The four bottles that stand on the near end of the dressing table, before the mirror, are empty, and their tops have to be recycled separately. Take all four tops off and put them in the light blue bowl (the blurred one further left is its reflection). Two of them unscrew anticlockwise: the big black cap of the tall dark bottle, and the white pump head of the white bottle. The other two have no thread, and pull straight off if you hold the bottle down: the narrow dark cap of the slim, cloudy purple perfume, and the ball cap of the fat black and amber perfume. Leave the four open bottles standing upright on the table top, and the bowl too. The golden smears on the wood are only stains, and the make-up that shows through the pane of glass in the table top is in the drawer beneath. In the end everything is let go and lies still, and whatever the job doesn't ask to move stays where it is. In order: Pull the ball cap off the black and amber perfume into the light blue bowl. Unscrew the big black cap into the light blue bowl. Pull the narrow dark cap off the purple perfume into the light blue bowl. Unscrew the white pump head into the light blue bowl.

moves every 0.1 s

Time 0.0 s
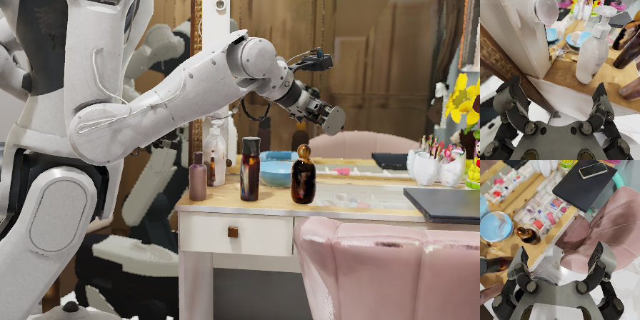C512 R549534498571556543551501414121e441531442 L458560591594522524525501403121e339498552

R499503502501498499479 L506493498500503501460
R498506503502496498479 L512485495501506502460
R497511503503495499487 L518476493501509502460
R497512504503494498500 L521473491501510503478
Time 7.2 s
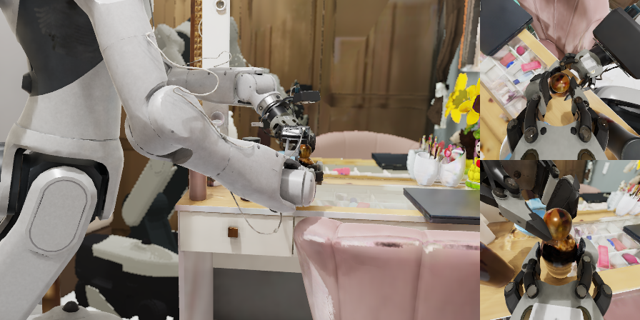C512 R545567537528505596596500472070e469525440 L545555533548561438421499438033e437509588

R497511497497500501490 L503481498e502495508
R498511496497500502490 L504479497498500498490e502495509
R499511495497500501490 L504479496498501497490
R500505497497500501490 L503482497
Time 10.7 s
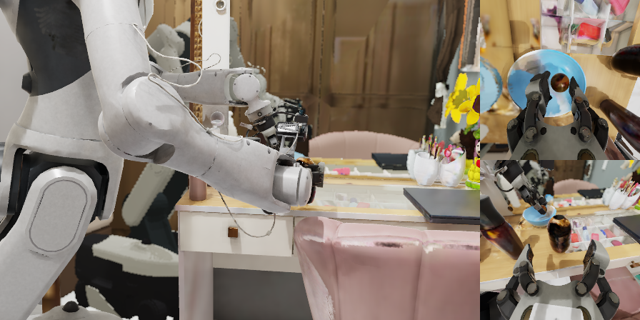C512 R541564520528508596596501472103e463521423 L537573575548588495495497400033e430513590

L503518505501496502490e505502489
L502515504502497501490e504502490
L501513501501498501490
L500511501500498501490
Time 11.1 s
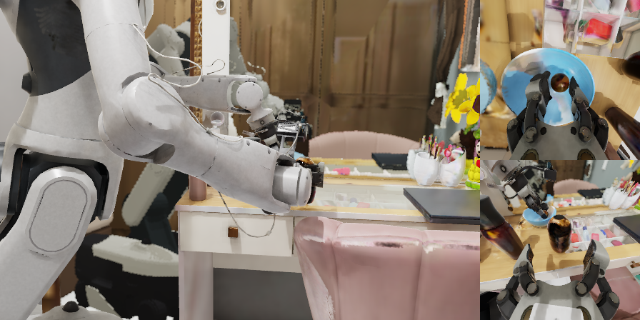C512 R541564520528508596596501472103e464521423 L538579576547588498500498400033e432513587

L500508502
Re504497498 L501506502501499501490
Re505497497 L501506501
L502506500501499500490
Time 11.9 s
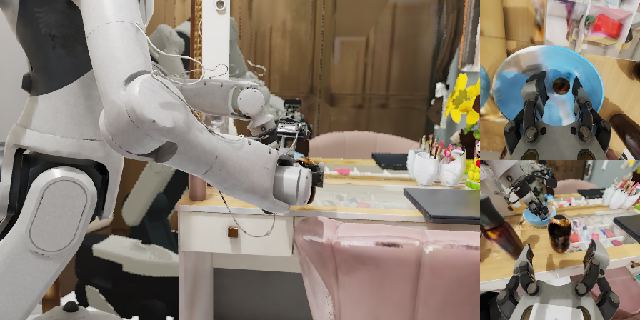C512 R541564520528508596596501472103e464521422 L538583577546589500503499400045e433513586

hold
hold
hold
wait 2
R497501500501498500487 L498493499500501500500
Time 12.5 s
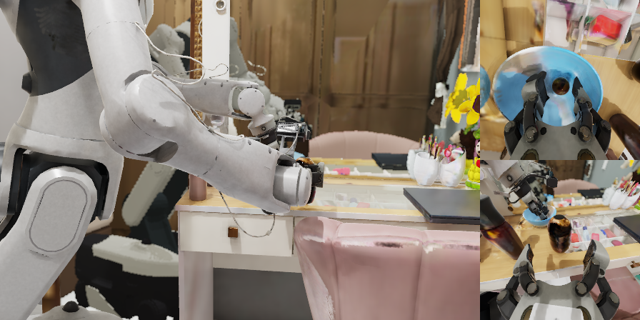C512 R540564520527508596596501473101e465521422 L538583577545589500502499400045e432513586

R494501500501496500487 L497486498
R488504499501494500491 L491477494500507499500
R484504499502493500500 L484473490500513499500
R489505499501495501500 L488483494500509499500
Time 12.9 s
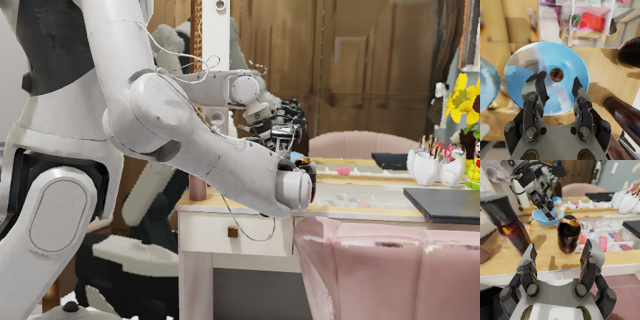C512 R536565521519505598598502481090e466520422 L534574575546589495492499400046e428514590

R490504500501495500500 L486485491500510500538
R487503500502493500500 L479481486500515500538
R489504499501494501500e509495498 L484482490500512499525
R490504499500495500500e510494498 L483483490500512499507
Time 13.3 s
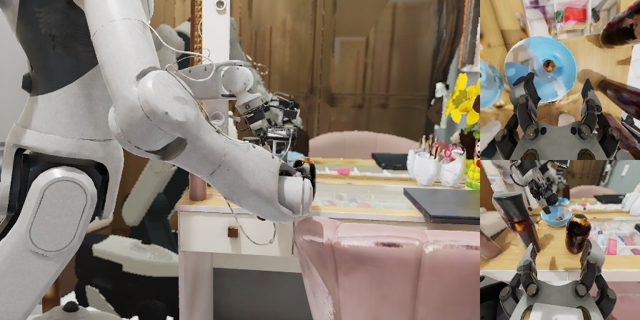C512 R531565521511502599599502489090e468519422 L527567571544589487474498403082e424514595

R487503500501493499500 L479479487500516499500
R489503500501494500500 L484483490500512499500
R489503500501495501500 L484483489500512500500
R486502501502493500500 L479479485500516500500
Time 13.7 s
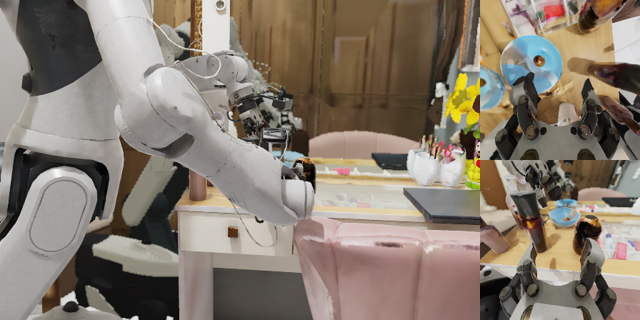C512 R526566521501500600600502499090e471518423 L520559566541588478455498411082e420513600

R488503501501494500500e510495501 L484481488500512499500e495490519
R490502501501495500500e511495501 L484482487500512499500e497487520
R487502500501493500500 L481479484501516499500
R489502500500494500500 L485481485500513499500
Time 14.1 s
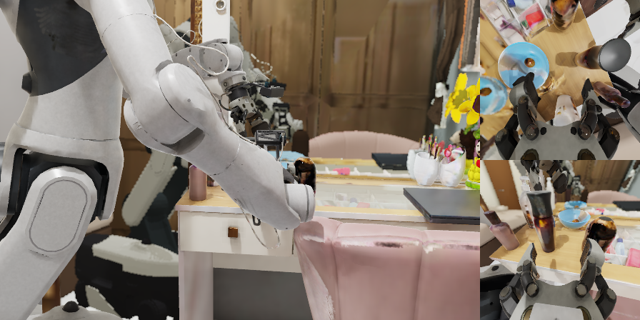C512 R521566522492497600600501508090e474517424 L513551560537588470439498421082e419509607

R490501502501494500500 L487482482500512499500
R488500503502494500500 L486483479500514499500e506484516
R490501504501495501500 L488483479500513499500e508480518
R494501503500497501500e509496503 L493491492502507500500
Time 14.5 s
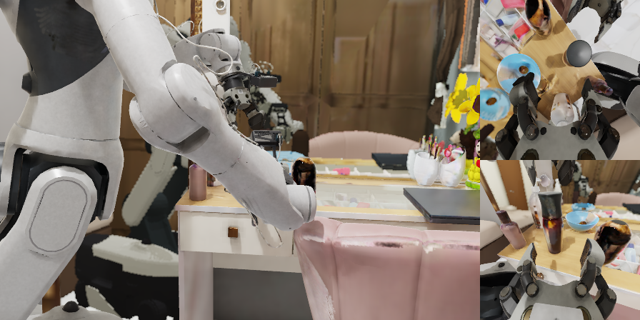C512 R517566523485495599599502515090e476517425 L508545553532588464426498432082e421504611

R496501502501497500500e510495503 L497495490501506500500
R494502501500496499500 L497496486500507500500e508488507
R496502502500497500500 L498496485499506499500e510485509
R496501503 L498497492501505499500
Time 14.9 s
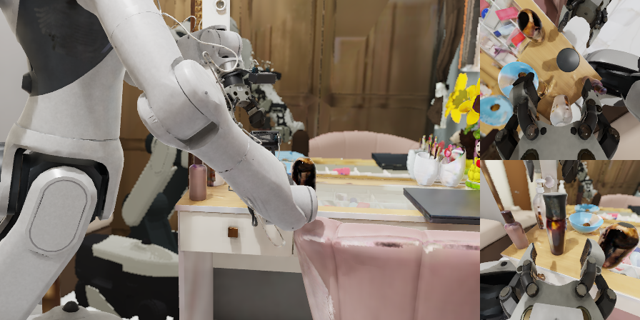C512 R515566524481494598598501519090e479515426 L507543548529587461421499439082e424500613

R497501502500498500500 L497498492501504500500
R496501502e507496502 L498497492500504500500
R497501502 L498498491500504500500e507488506
R497502500500498500500 L499498493500503500500e508485508
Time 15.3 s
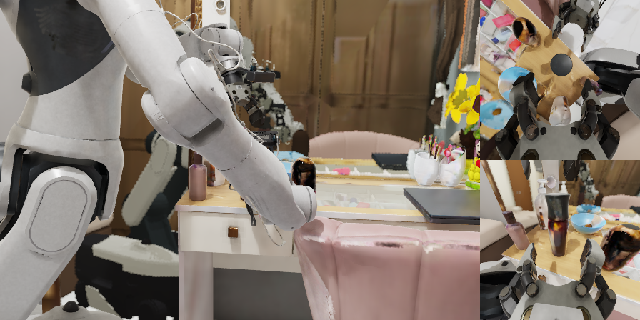C512 R514566524479493598598501521090e480515427 L506542544527587459418499443082e426498614

R498501500 L499499496501503500500
R498501501500498500500 L499499496
R498501501 L499500497
L499500499e501495503
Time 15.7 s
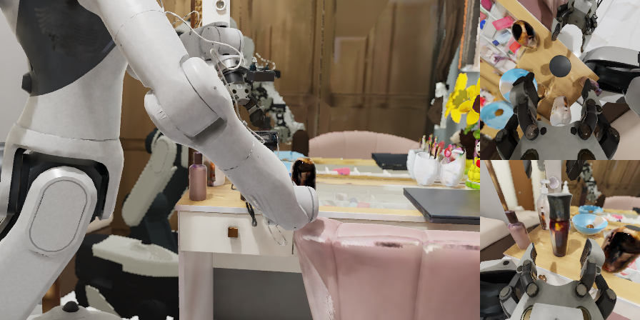C512 R513565525477493597597501523090e481515428 L506541543527587459417499444082e428496615

Le501495503
hold
hold
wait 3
R499502506 L501504498
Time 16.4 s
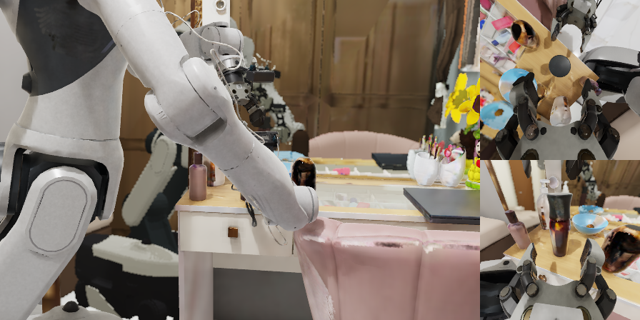C512 R513566525477493597597501523090e481515429 L506542543526588459417499444082e428496615

R498503511 L503509496
R495504519 L505516493
R494504524 L506521491
R494501527500501500484 L505523490500501501484e507503493
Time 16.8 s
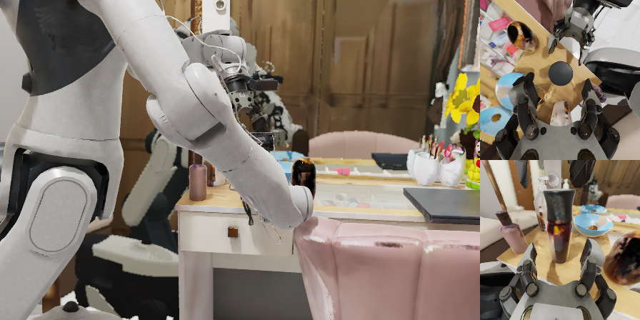C512 R511568533477494597597501523087e481517433 L508548540526587459417499444080e430497612

R494498528500501500484 L506524490500501500484e507503492
R495496522501500500491 L505517493500501500490
R495497517e504499509 L502511495
R499499508500500500460e505498504 L501505497500500500460
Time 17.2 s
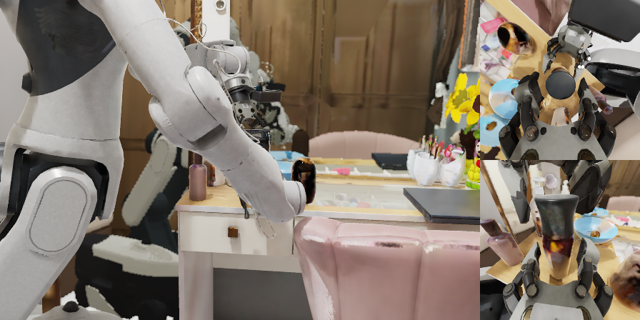C512 R510567541478493597597501523068e481518437 L510554538526587459417499445061e431498610

R499501502499499500460 L500503499501500500460
R500501500500500500460 L500501499500500500460
R500501500500500499460 L499501499500500500460
R500501500500500499460 L499501499500500500460
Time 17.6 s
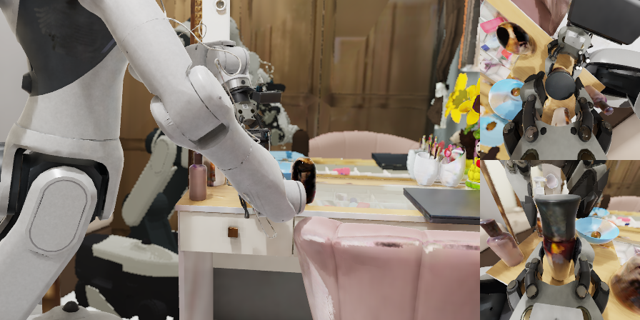C512 R509567541477493597597501523057e481518437 L510554538526587459417499445051e431498610

R500501500500500500460 L500501499500500500460
R501501500500504500490 L500501500500496500490
R501501500500509500490 L500501500500492500490
R500501499500514500490 L498501499500487501490
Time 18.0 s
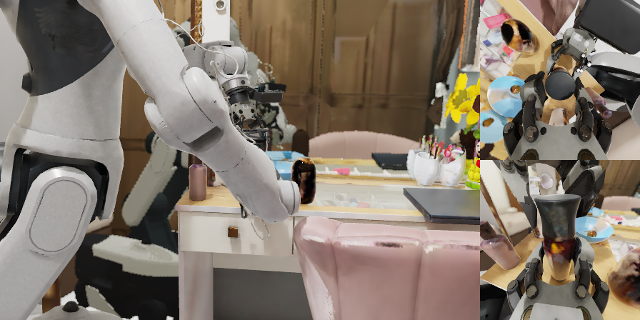C512 R511567541487493599599501514057e478519434 L511554538530587462422500437051e431499610

R500501499499518500490 L498501499500482501490
R499501498500519501490 L497501498500481500490
R498501497500518501490 L497501498499482500490
R497501498500518501490 L497500498499482501490
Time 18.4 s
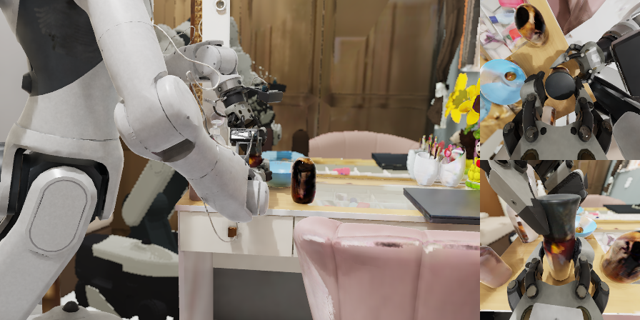C512 R512567541515493599599500485057e468521427 L511554538540587472444499417051e428503608

R498501498500519501490 L497500499500481501490
R498502498501518501490 L498499499500482500490
R498502498501517501490 L498497499500484500490
R498502499500512502490 L499487499500490500490
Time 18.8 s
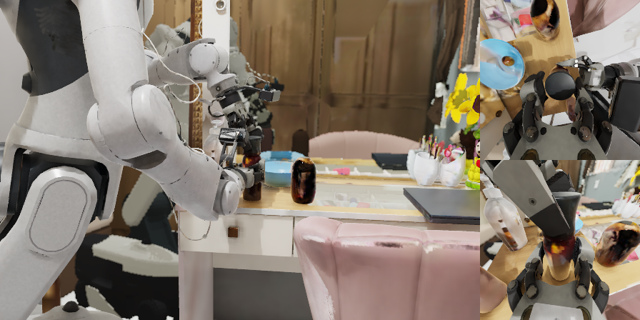C512 R512567541539492592592500461057e459524425 L510553538546587483467499406051e429505605

R497502499500505502490 L499480499500495500490e511488505
R500501499 L501482499e511486508
L501485500
L501486500
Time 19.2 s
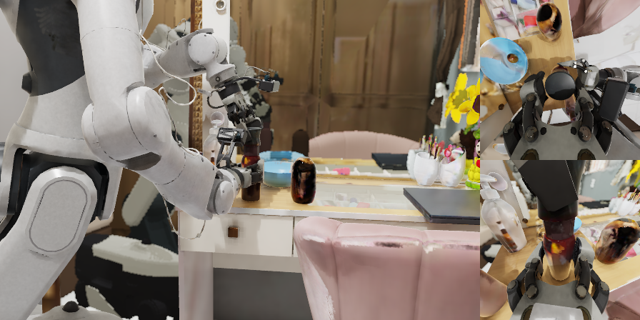C512 R512567541541493591591501459057e458524425 L510547538546587485470499405051e432502607

L501486499
L501488500e509486508
L501489500e509484509
L501490500
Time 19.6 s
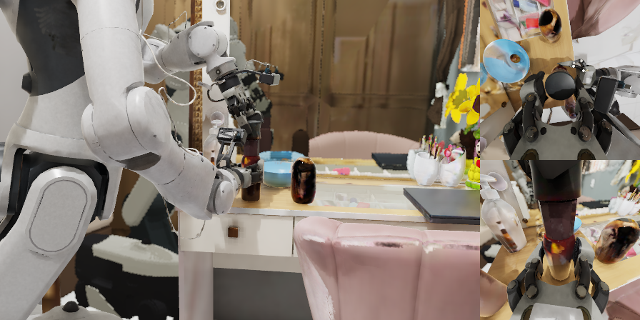C512 R512567540541493591591501459057e457524425 L510543538546587485470499405051e434497609

L501492500
L500493501
L500492500e506487506
L501494500e506488506
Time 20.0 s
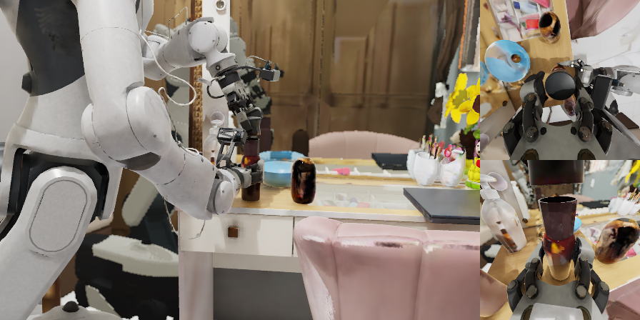C512 R512567540541493591591501459057e457524425 L510540537546587484470499405051e436495610

L501497502
hold
hold
hold
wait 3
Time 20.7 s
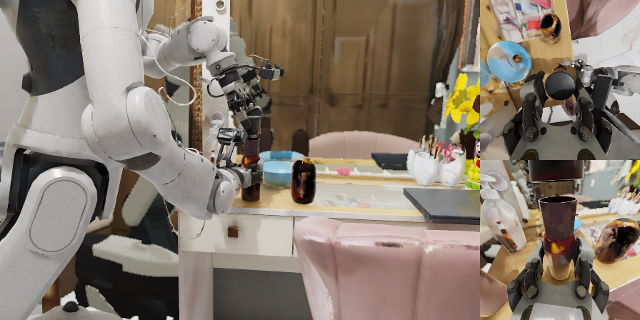C512 R512567540541493591591501458057e457524425 L510540538546587485470499405051e436494610

R500501500500501500534 L507499506500496501490
R500501500500501500534 L513499512500493502490
R498499497500500500528 L520501521500489502490
R498497495501500499509 L523502526500487502490
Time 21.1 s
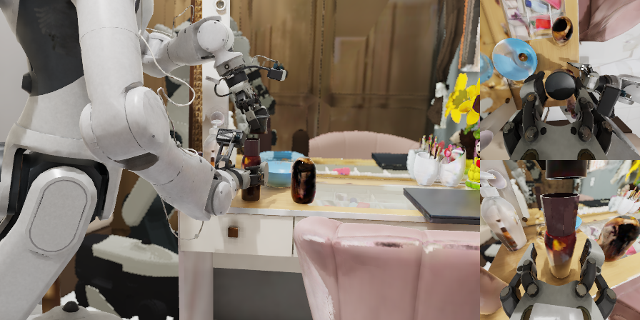C512 R511568540542494591591501458089e457524424 L516540544546588490481499402051e438493610

R498498494 L520502524500489502490e507492500
R496498488 L517507524500490502490e505493501
R493497481 L517512528501489502490
R492499478 L514515528501489502490
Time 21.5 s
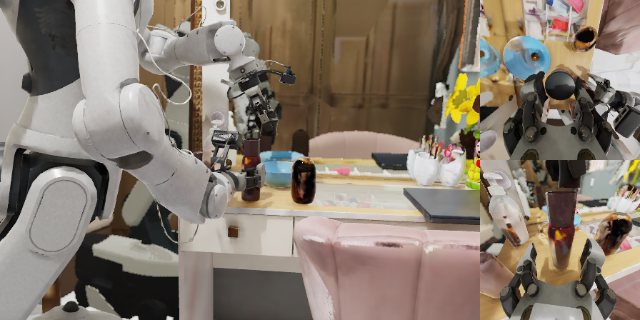C512 R508568534542493591591501458090e455522420 L523544554544590498497499400051e439491610

R492497479 L511518526500491501490
R492495479 L507522526499491502490
R493494479 L504525526500491503490
R496496485 L504526526500493502490
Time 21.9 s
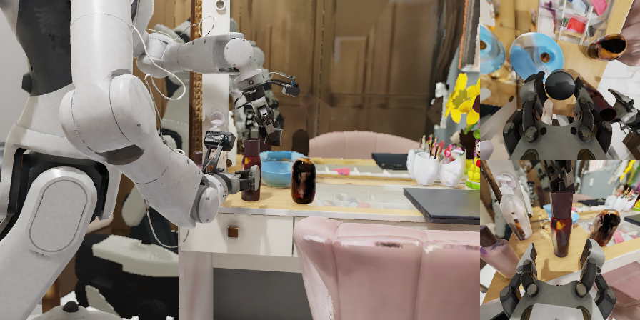C512 R504567526542494591591501458090e454519414 L526552564542591503509499400051e437494609

R498496492 L502528525500494501490
R500495496 L500529524500494501490
R501496497 L498529522500495502490
R501497499 L498529521500496502490
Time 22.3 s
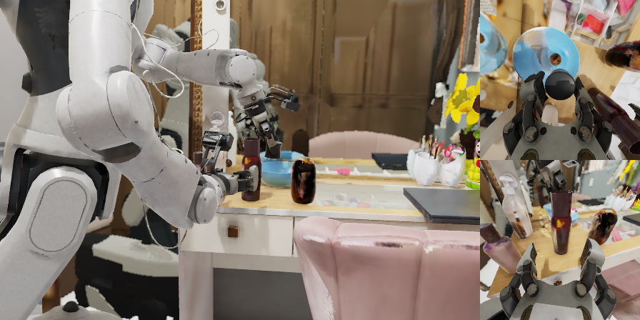C512 R504567524542494591591501458090e453518412 L527563573541591506516499401051e434498608

R501497500 L498527520500497501490e490514495
R502497500 L498519513e492512495
R502497500 L499516507
R501497500 L501515505499499500490
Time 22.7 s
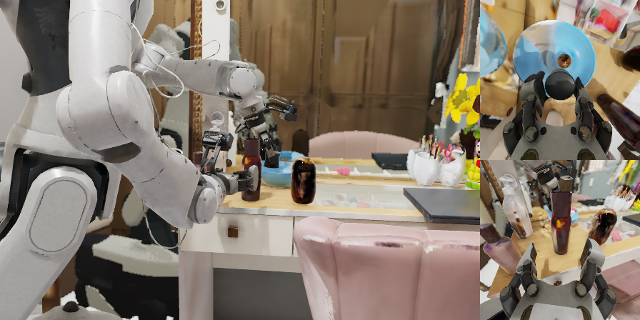C512 R504567524542493591591501458090e453518412 L527571578541591507518499402051e432501607

R501497500 L500515506
R501498500 L500513504
L500510502
L499508502
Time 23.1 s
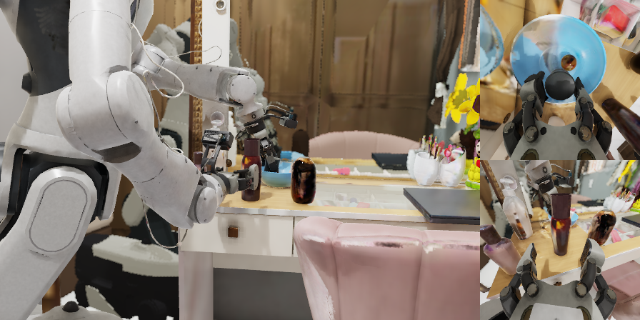C512 R504566525542493590591501458090e453518412 L527576580540591507519499402051e431503606

L500507502
L500507502
L500507501
L500506500500499500514
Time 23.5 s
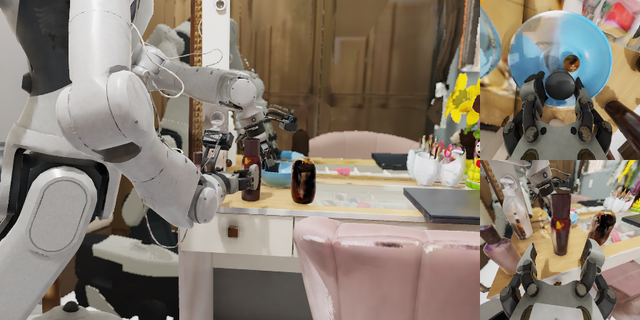C512 R504566524542493590591501458090e453518412 L527578581540591507519499402051e431503605

L500505500500499500514
L500503500500500500512
hold
hold
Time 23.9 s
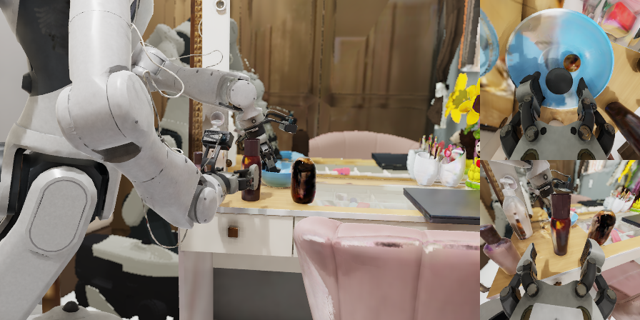C512 R504566524542493590591501458090e453518412 L527579581540591507519499402063e431504605

hold
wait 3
R498499500498498500467 L500492499
R496497500496496500467 L500484499
R493496500494494501480 L503472496500502497500
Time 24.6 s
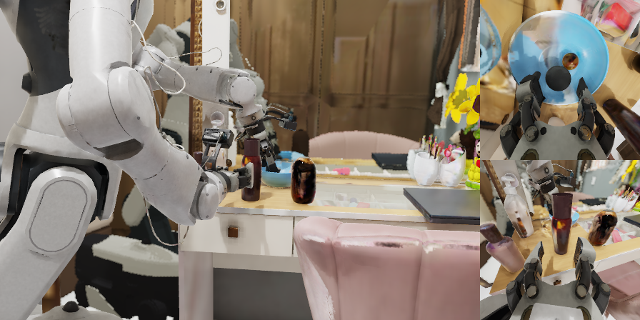C512 R503566524539497592592500461060e455516410 L527575580541591507518499402063e431503606

R492495500493493501500 L504466493500503494500
R492494499493493500500 L504465491500503494500
R492494499493493500500 L500466488499503494520
R491494500493493500500 L497466485499504492520
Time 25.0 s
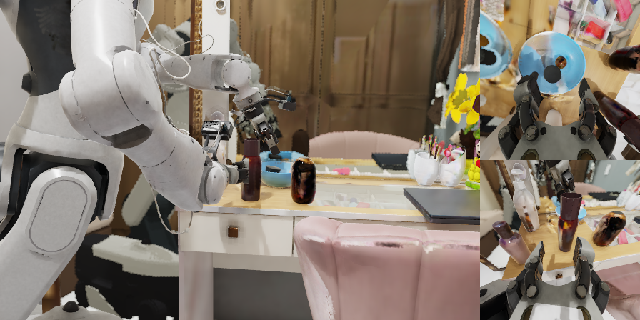C512 R500564524530507595595497470059e458511405 L528561576549587504514496401076e428501610

R491494500493493500500 L495467484500505492512
R494496500496495500500 L496479489500503495500e491504502
R494496500496495500500 L490483487500503495500e486508501
R492496500494494500500 L482482480499504493500
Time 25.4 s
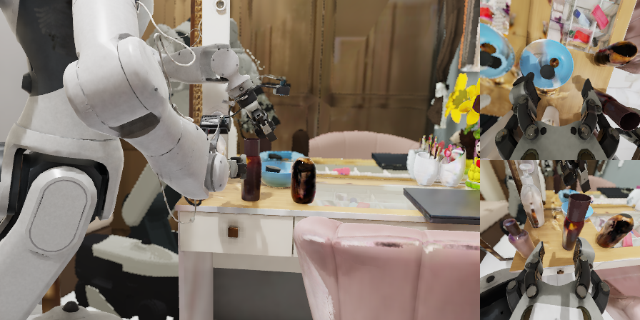C512 R498562524523515596597495478059e461507402 L525552570557582501508495400082e424502612

R492494500494493500500 L478479476498505492500
R494496500496495500500 L485486486499503495500
R494496501495496500500 L482491486500503495500
R491496501494494501500 L476491483500504493500
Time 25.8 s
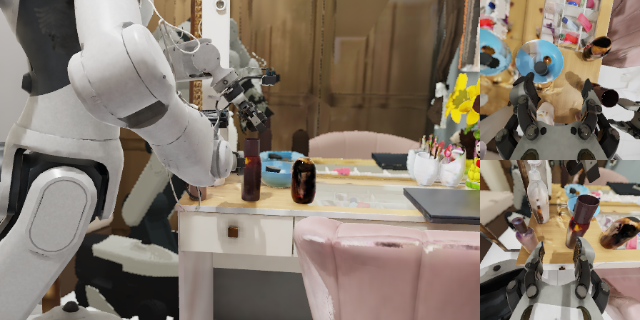C512 R495560524515522596599495486059e463504400 L518545563565576497503494400082e416503615

R491493501494493500500 L469492477499505493500e468513499
R495496500495496499500 L478495485499503495500e475513495
R494495501496496500500 L477499484498504495500
R492496502494494501500 L473499484499504492500
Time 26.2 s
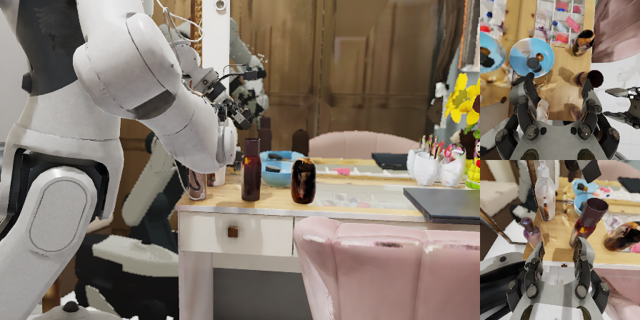C512 R492559524508530595600494493059e465501399 L508543557573568492496493400082e405506615

R491494502493493500500 L466502480499505492500
R494495502496495499500 L474503485500504496500e471506496
R494495502496495500500 L473506486500504496500e468505494
R492496502494494501500 L471505485498504492500
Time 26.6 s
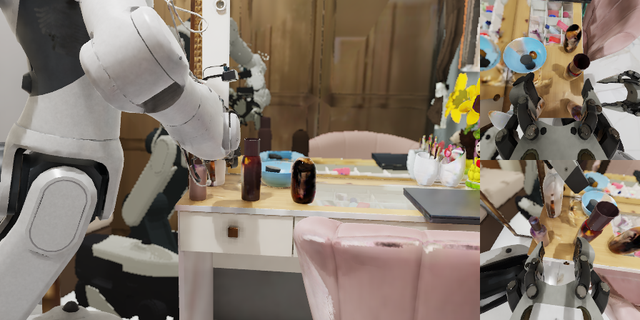C512 R490557525500538593600495502059e468499399 L498543551579559488490493401082e393508614

R491493503494494500500 L464511483499505493500
R494495502496496499500 L473510488500504496500
R493495502496495500500 L474512488499505496500
R490497502494494500500 L471512489499505492500e466492497
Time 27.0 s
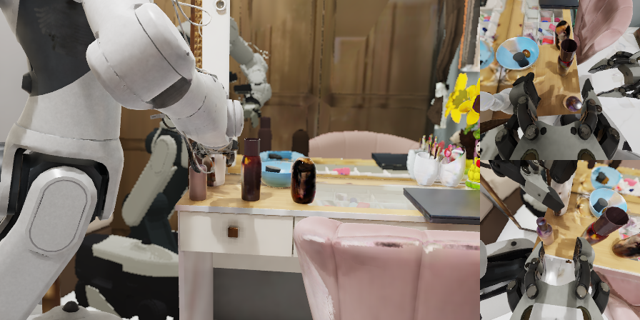C512 R487556525494545589599495509059e470499399 L488546546585550481482494402082e381505615

R491495504494493500500 L464519487499505493500e464490496
R492496504496495500500 L474517493499503496500
R493495505496496500500 L476519495500504495500
R489496505494494500500 L474522495500505492500
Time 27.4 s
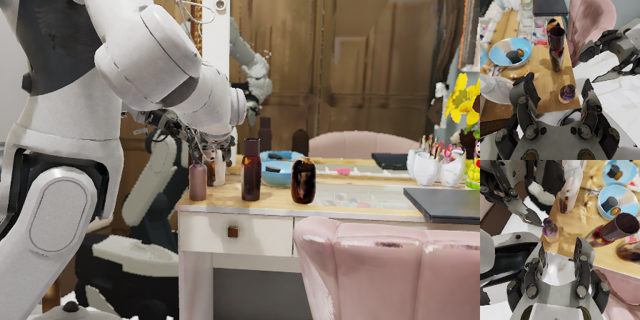C512 R484555526487553584599497517059e472499401 L478551543589539475475495403082e371502614

R490494507495493500500 L469529494500505494500
R492495506497495500500 L478521496500504496500
R493497505497496500500 L483519499500504496500
R492499504496496500500 L487517501500503495500
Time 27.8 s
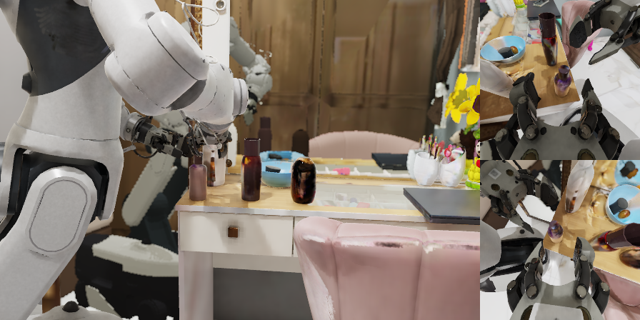C512 R481554528481558579597499524059e474501404 L470559542590530470469497405082e367500613

R494498505497497500500 L487519501500502497500
R494498504498497500500 L490514500500502497500
R495499503499497500500 L491512500500502497500
R495499503 L493510500500502498500
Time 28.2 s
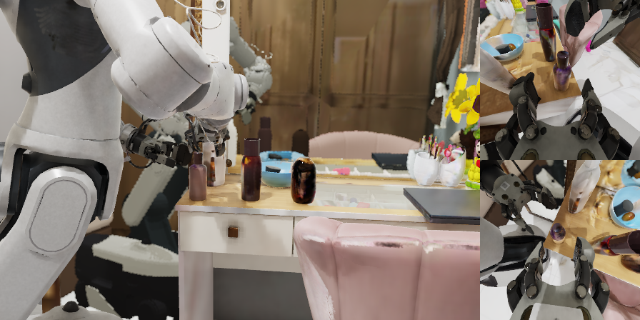C512 R479553529479560577596499527059e475502406 L466564543591526467466498406082e366501612

R496500502499498500500 L494508499500502499500
R496500502498498500500 L495506499500501498500
R497499502 L495506499
R497499502499499500500 L495507499500501499500
